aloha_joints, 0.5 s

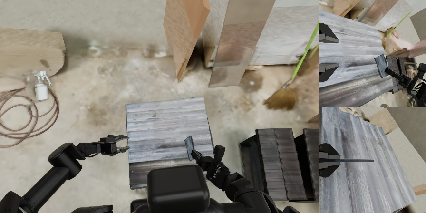R joints 27 -44 29 -112 -66 2 -11, 303 -154 105, 69 44 -57, 7 -83 -55, 5. L joints -8 76 -39 -116 18 -4 -36, 356 190 260, 22 -75 -63, -94 0 -34, 38. Camera 59 34 1376, 39 -2 -92, -10 -100 -2
[-0.144, 1.321, -0.673, -2.020, 0.308, -0.071, -0.620, 0.35, 0.471, -0.774, 0.500, -1.959, -1.156, 0.042, -0.196, 0.05]

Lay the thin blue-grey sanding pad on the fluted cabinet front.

[-0.144, 1.321, -0.673, -2.020, 0.308, -0.071, -0.620, 0.36, 0.051, -0.487, 0.563, -1.508, -1.347, 0.234, 0.146, 0.00]
